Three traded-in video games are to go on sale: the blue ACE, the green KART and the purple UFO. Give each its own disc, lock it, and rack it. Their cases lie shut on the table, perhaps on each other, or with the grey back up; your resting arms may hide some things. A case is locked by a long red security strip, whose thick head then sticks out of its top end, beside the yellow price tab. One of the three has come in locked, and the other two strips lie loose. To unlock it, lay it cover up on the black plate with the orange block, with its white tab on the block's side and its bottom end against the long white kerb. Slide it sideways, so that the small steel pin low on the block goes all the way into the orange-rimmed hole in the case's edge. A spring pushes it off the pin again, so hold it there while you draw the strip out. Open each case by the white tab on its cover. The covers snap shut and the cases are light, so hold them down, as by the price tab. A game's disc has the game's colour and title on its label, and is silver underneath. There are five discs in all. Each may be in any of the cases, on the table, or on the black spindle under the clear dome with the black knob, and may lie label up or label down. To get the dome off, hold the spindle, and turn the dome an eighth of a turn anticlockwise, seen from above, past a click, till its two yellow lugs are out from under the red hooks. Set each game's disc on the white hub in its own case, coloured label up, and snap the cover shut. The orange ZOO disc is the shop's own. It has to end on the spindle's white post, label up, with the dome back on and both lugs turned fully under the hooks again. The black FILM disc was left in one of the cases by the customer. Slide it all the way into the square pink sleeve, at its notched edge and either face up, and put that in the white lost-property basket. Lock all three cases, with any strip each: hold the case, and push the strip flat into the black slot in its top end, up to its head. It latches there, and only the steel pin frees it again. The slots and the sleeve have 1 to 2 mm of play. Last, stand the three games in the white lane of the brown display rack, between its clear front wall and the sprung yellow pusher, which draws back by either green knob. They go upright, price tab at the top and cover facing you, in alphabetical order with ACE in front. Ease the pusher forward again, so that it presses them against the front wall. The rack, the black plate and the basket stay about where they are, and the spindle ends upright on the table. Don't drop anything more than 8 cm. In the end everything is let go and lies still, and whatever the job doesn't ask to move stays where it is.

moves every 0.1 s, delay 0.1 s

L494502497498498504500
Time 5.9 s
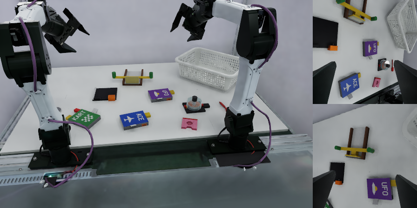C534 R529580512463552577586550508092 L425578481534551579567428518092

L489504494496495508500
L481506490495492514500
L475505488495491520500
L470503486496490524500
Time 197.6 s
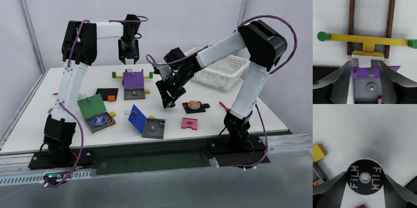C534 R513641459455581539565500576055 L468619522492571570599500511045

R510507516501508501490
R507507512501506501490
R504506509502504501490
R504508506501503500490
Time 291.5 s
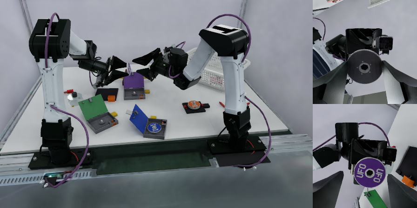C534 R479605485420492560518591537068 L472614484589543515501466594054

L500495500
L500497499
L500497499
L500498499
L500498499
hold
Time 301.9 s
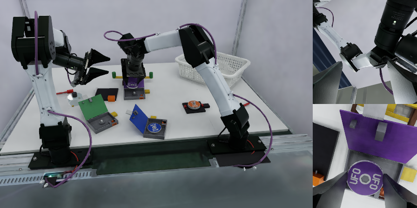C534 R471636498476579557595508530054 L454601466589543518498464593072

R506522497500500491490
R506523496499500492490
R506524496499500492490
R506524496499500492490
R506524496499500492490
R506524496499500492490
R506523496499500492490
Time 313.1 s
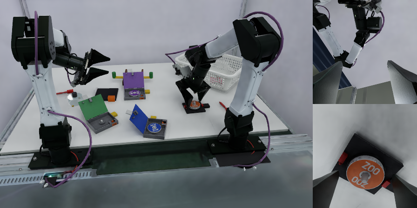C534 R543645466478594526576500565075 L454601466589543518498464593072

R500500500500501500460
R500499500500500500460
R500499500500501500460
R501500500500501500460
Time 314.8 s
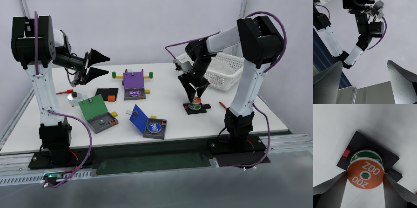C534 R543639466479595524576501565055 L454601466589543518498464593072

R499485502
R500479505501499500490
R501472508500498499490
R497469523501495500490
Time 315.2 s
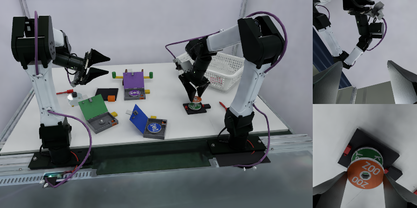C534 R543637465479595523576501566055 L454601466589543518498464593072

R494474533502491500490
R494484537501490500490
R495495538500490500490
R494500540501490500490
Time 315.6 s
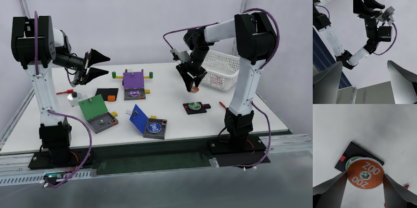C534 R541631476477594524572500570055 L454601466589543518498464593072

R493502544502490501490
R495500534502492501490
R495504534503492502490
R494508536504493502490
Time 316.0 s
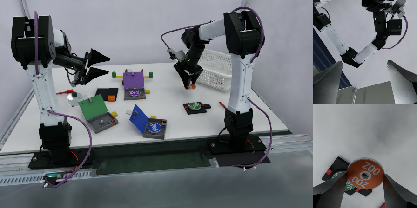C534 R539634486476595521567500574055 L454601466589543518498464593072

R493511541504493502490
R493517538504494502490
R495516532504496502490
R496513525504497503490
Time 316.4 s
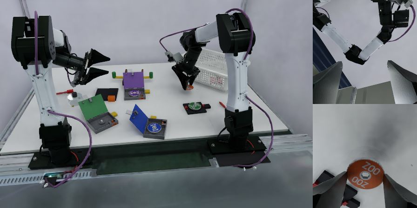C534 R538641494475595519563501577055 L454601466589543518498464593072

R496506522505497503490
R497503519505498503490
R497502516504498502490
R498503513503499502490
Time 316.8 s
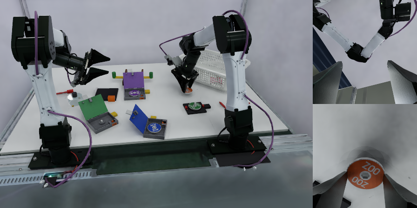C534 R538645497475595520562500578055 L454601466589543518498464593072

R499505510
R499505509
R500506508
R501508506
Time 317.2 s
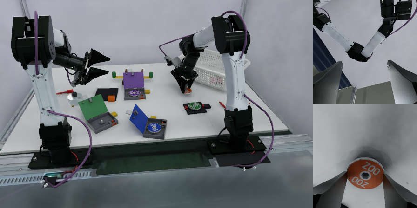C534 R537647499474594521562500578055 L454601466589543518498464593072

R501509503
R502507501
R502505501
R502503501
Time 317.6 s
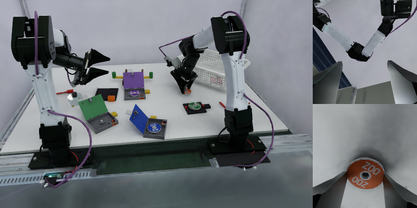C534 R537648500474594522562499578055 L454601466589543518498464593072

R502503501
R502503501
R502503500
R501503500
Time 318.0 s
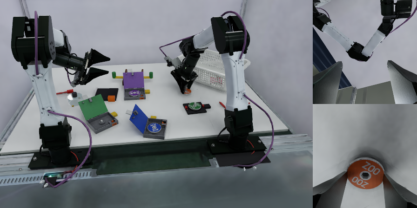C534 R537649500473594522562499578055 L454601466589543518498464593072

hold
hold
hold
hold
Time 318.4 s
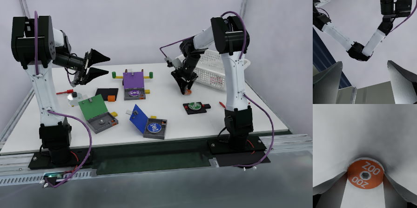C534 R538649500473594521561500579055 L454601466589543518498464593072

hold
R500499500500500500515
R500499500500500500515
R500499500500500500515
hold
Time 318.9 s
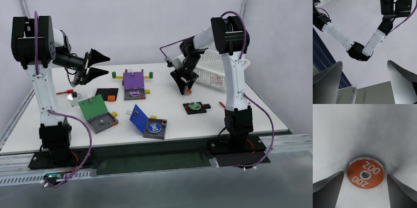C534 R538649500473594521561500579068 L454601466589543518498464593072

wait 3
R501492497498500499500
R503484493497500499500
R502471491498500500500
R501458492500499501500
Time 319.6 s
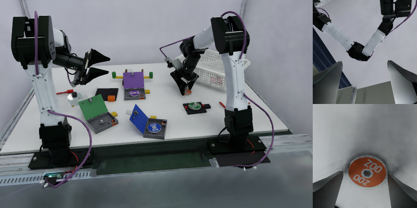C534 R538649498474595519561501579069 L454601466589543518498464593072

R500443485505499505500
R499432478509498509500
R501433465511498511500
R504446453510497512500
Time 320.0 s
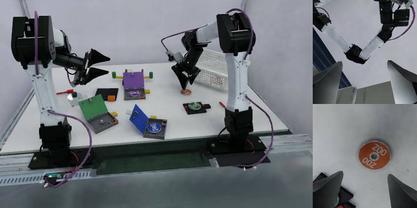C534 R538637494469592523561501580069 L454601466589543518498464593072

R507468447508497511500
R506482450508497511500
R505496457509497510500
R503503466510497510500
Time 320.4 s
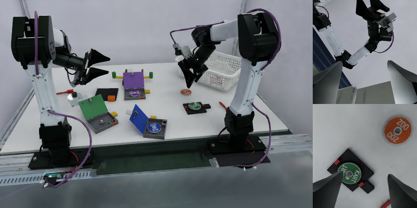C534 R541627477460587528559501581069 L454601466589543518498464593072

R500503481509498508500
R499507491507499506500
R497509499506499504500
R498512499505499503500
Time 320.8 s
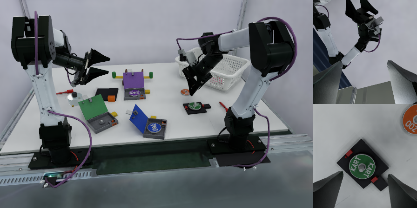C534 R542631468455583531558501582069 L454601466589543518498464593072

R499511498504499502500
R498505500505499503500
R498502502505499503500
R498501502505500503500
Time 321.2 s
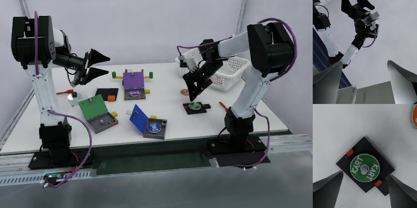C534 R543636466454583530557501582069 L454601466589543518498464593072

R498501503504500502500
R498502502504500502500
R498503502504500502500
R498502502503500502500
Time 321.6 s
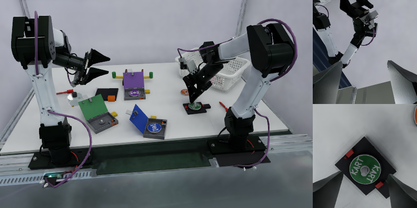C534 R543638466454583531557501582069 L454601466589543518498464593072

R498499502503500502500
R498496504503500502500
R498496503503500502500
R498497502
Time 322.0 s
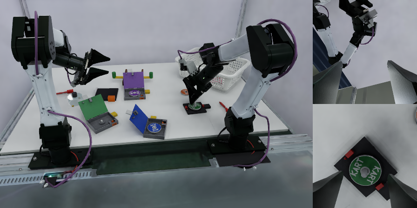C534 R543639465453583532557501582069 L454601466589543518498464593072

R499497502
R499497502
R499497502
R499497501
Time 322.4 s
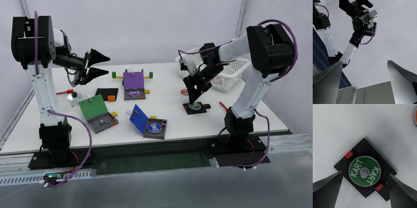C534 R542639466452582533557500582069 L454601466589543518498464593072

hold
hold
hold
hold
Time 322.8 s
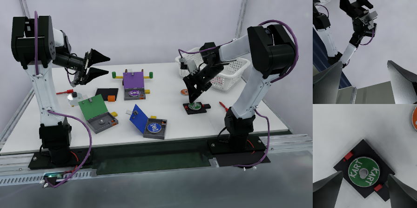C534 R542638466452581534557499582069 L454601466589543518498464593072

hold
R501507498500499500500
R501511497501498500500
R501514496501497500500
R501511499
R500508503
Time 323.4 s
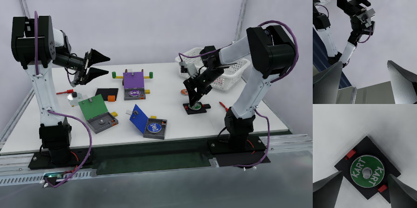C534 R543642464452581532556500583069 L454601466589543518498464593072

R500508504
R501510502500499500500
R501511501
R501510501
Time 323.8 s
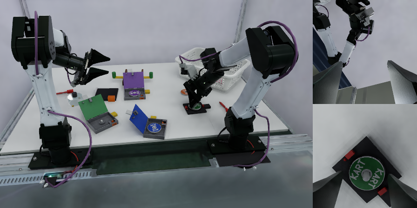C534 R543643464451580533555499583069 L454601466589543518498464593072

R501507501
R501505501
R501504501
R501504500
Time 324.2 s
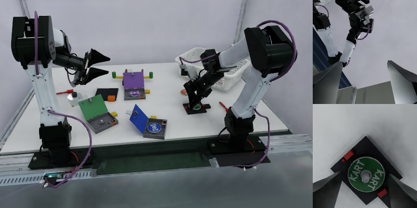C534 R543644464451580533555499583069 L454601466589543518498464593072

R501504500
R501504500
R500503500
hold
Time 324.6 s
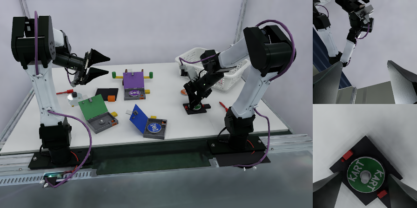C534 R543645464451581532555500584069 L454601466589543518498464593072

hold
hold
hold
R500500500500500499460
R500500500500500499460
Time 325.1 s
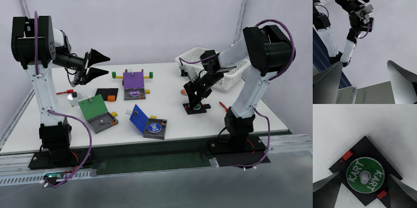C534 R543646465451581532555500584063 L454601466589543518498464593072

R500500500500500499460
R500500500500500499460
R500500500500500499460
R501500500500500499460
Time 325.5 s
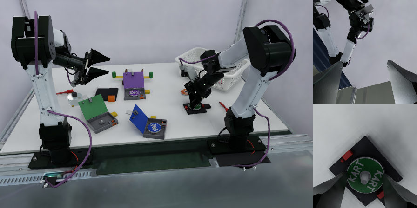C534 R543646465451581532555500584055 L454601466589543518498464593072

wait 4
R502496498499501499490 L499496504499499500500
R503492495497501499490 L499491508497498500500
R503484495 L498483519498497500500
R502476495 L497477529498496500500
R500468498 L496478535498495500500
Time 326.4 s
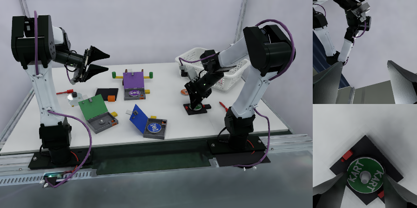C534 R543645463452582530555501584055 L454597469588543520496464593072

R499464501 L496483537497495500500
R499469503502500501490 L498489532496496500500
R499475504503500501490 L499492529496497500500
R499483502 L500496520497498500500
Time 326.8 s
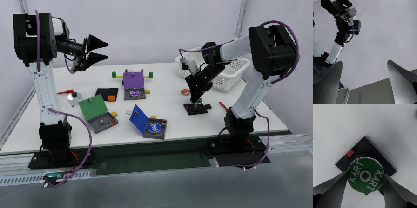C534 R543637464452582531555501583055 L452589479587542525492462592072

R499487502 L501500514
R495482498500501500490 L503504508
R491475495499502499490 L503505506
R480465494499503499490 L503506504
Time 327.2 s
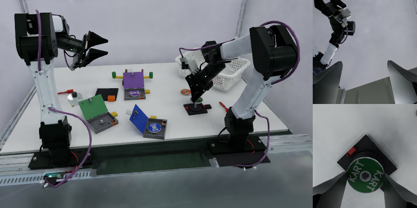C534 R543636463453583530555501584055 L452587483587542526490463592072

R472460494500505499490 L503506504
R474465494500506499490 L503506504
R473469493499507499490 L503506504
R472473493499507500490 L503505503
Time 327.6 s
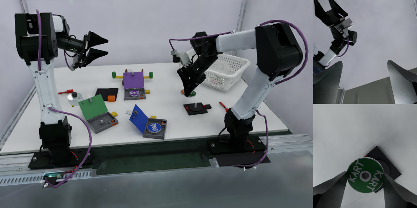C534 R534627461454584529553499585055 L452588483587542526490464593072

R466473492499506500490 L501503502
R474480495499505500490
R473484495499505500490
R471485494499506500490
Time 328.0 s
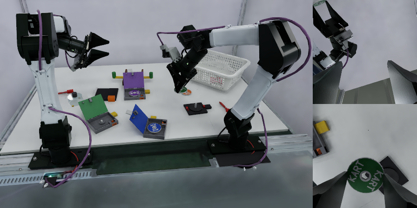C534 R524621459454584529553499585055 L453589484587543525491465593072

R463482493500505500490
R469483495500504501490
R470484496500505501490
R469485495500505501490
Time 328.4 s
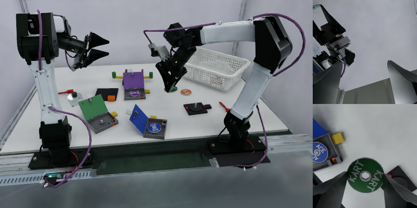C534 R513618455455585528552499586055 L453589484587543525491465593072

R461484493501504501490
R467486493501503502490
R469487494501504502490
R468487496501505502490
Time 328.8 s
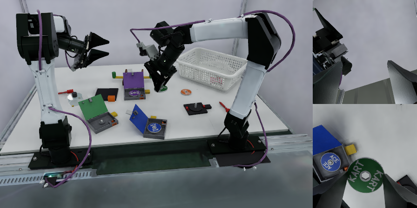C534 R503616452455585527550499586055 L453589484587543525491465593072

R459486495501504502490
R467488495501503502490
R468490493501503502490
R468491494501504502490
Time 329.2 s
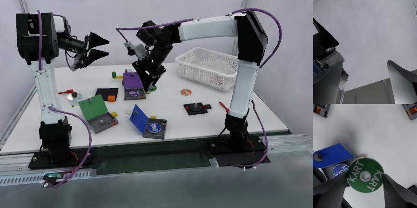C534 R492615450455585527550499587055 L453589484587543525491465593072

R458489494502504503490
R466490495502504503490
R467493493501504503490
R466493495501504504490
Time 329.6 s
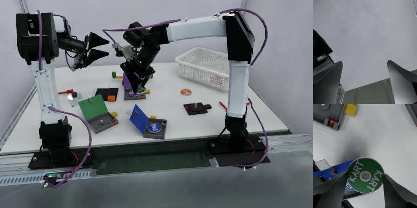C534 R481615447455585527549498587055 L453589484587543525491465593072

R457493494502504505490
R466494496502503504490
R465497493502503504490
R463497495502503506490
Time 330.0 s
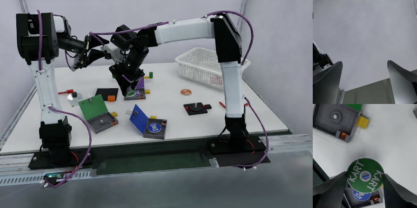C534 R471616444455585527549498587055 L453589484587543525491465593072

R454497495502504507490
R463496496502503506490
R462500496502503507490
R461502497503503508490
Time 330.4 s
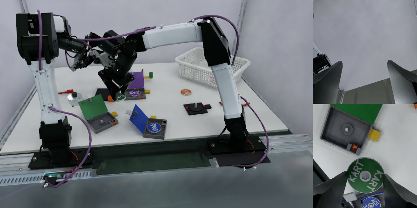C534 R461620441454585527548498588055 L453589484587543525491465593072

R454504498503503510490
R460501498503503509490
R463506498502503510490
R464509499502503510490
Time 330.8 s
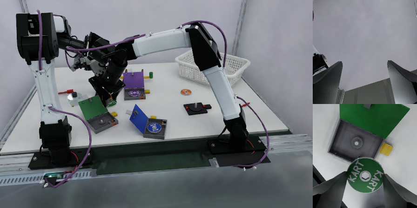C534 R452626439453584527547498588055 L453589484587543525491465593072

R462511500503503511490
R467518500502503509490
R473517500502503508490
R479512502502503508490
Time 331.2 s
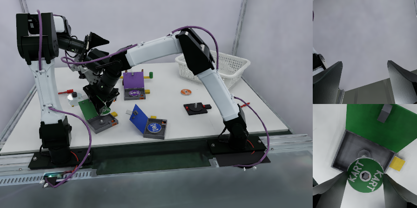C534 R445634437450582527547499588055 L453589484587543525491465593072

R484510503502503507490
R490512502501503504490
R494513501501503502490
R497513500
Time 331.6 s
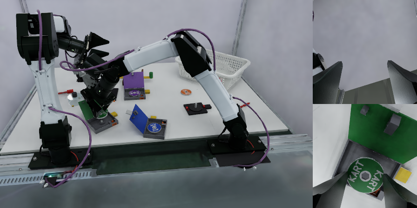C534 R442638437448580528547500588055 L453589484587543525491465593072

R498511500
R498509500501502502490
R497508501501502502490
R497509501501503502490
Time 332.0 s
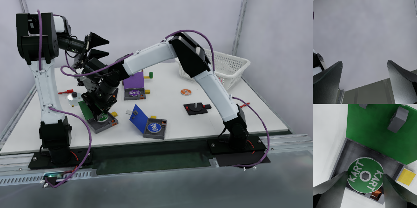C534 R442641437448581528547500588055 L453589484587543525491465593072

R497508501500503502490
R497506501
R497503501500502502490
R497501501501502502490
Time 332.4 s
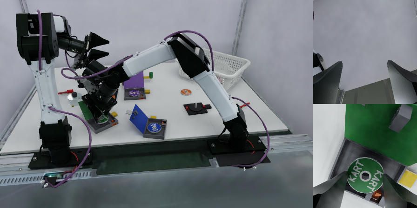C534 R442643437449581528548499588055 L453589484587543525491465593072

R497501501501502502490
R497501501501502502490
R497501501
R498500501
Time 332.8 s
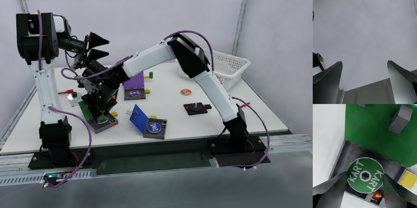C534 R442643437448580529548500588055 L453589484587543525491465593072

hold
hold
hold
hold
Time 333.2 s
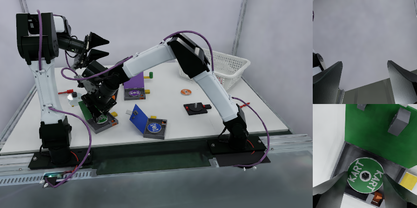C534 R441643437448580530549500587055 L453589484587543525491465593072

hold
R501504500
R502507501499500498490
R502507501
R502507502
R502506502
